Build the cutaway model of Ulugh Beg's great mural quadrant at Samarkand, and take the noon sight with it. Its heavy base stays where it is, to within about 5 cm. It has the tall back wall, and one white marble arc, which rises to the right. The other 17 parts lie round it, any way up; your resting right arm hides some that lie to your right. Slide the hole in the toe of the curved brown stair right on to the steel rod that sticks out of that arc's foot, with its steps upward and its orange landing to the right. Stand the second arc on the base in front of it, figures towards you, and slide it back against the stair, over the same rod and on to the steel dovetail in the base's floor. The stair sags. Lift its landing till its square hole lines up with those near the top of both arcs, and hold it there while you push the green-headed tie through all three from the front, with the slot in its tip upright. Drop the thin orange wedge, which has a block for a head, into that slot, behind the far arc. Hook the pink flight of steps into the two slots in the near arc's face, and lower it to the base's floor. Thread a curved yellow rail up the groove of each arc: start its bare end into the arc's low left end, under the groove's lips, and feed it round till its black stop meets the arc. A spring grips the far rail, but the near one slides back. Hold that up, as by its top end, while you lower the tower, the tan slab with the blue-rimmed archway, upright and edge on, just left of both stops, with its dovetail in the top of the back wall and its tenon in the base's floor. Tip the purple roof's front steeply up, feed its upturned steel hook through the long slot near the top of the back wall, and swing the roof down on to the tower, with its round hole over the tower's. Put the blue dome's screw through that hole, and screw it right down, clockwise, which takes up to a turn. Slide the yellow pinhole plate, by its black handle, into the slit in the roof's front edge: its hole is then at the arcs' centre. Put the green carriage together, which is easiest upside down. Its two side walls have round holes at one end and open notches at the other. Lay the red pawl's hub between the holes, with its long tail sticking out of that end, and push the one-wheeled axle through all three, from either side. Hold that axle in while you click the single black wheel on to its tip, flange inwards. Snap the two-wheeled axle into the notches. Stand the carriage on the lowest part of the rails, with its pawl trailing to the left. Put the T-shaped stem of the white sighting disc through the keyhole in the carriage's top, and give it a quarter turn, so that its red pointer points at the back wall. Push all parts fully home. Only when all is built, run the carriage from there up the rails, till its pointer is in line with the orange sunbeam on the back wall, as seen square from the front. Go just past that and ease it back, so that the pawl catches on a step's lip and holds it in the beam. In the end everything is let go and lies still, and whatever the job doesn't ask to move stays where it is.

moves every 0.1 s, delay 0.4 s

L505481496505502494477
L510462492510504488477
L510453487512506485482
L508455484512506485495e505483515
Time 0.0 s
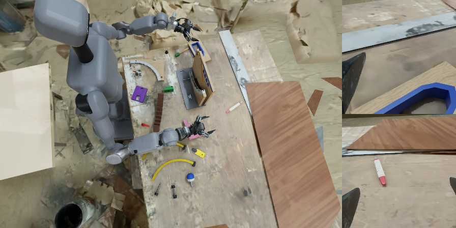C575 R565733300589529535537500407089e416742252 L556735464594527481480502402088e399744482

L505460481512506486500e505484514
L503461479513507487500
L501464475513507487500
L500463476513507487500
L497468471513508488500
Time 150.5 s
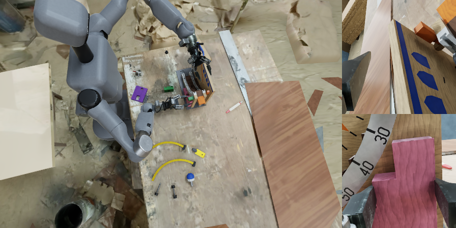C575 R532751345596500526526500404056e460697254 L553708360540532414439579501080e452657476

R499504499
R499504499500500501514
R499504499500500501514
R499504499500500501512
R499499501500499500505
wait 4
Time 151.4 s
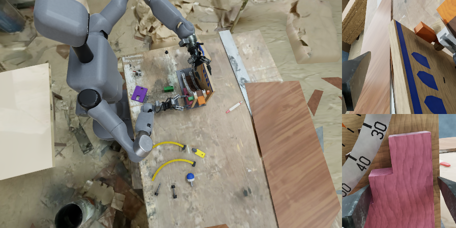C575 R532752345596501526526500404068e460697254 L553708360540532414439579501080e452657476

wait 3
R491500498
R481500495
R474510490497499504500
R471516487494498508500
R477519481491497511500
R484518477490496513500
R488511469489497512500
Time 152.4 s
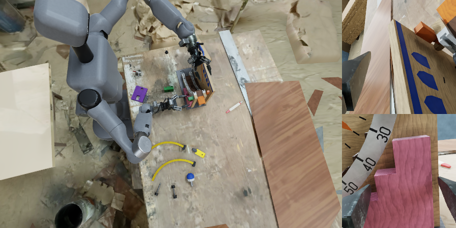C575 R526752343596502528528499404069e456695250 L553708360540532414439579501080e452657476

R488504465488498510500e460466473
R492500473492500506500e470476482
R492495473493500505500
R489495469492500506500
R489493463493502506500
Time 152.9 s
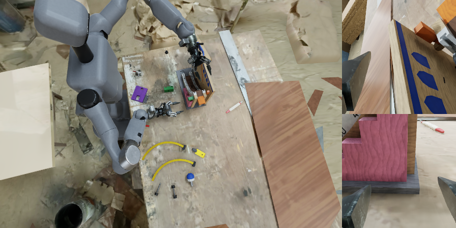C575 R517761332591528531535488407069e441686239 L553708360540532414439579501080e452657476

R488492465494502505500
R487490464495503505500
R486490464495503505500
R486488465496504504500
R485490464497505504500
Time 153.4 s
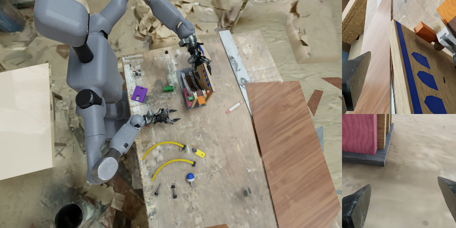C575 R511760318587542527538479410069e414681229 L553708360540532414439579501080e452657476

R484492465498504505500e435515514
R482494466498504505500e440511517
R482493465499506505500
R480496467499506505500
R478498468500506506500
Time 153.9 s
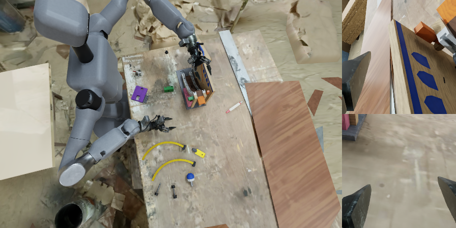C575 R502758302582553520537477410069e378688230 L553708360540532414439579501080e452657476

R475500469502506506500
R475499470502506506500
R474501470503508506500e469482520
R474500473504508506500e472478519
R475502476504507506500
